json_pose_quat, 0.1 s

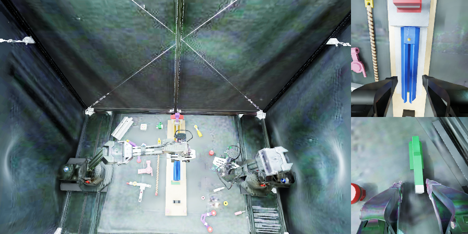R 112 -314 29, 66 -24 -71, -35 -94 -2, 32. L 68 -17 125, 1 9 -100, 4 -100 -9, 40. Camera -208 17 1216, 45 -1 -89, 2 -100 2
{"right": {"position": [0.112, -0.314, 0.029], "rotation": [0.059, 0.909, -0.170, 0.376], "gripper": 0.032}, "left": {"position": [0.068, -0.017, 0.125], "rotation": [0.045, -0.999, -0.019, -0.008], "gripper": 0.040}}

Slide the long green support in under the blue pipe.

{"right": {"position": [0.116, -0.323, 0.026], "rotation": [0.066, 0.909, -0.170, 0.376], "gripper": 0.031}}
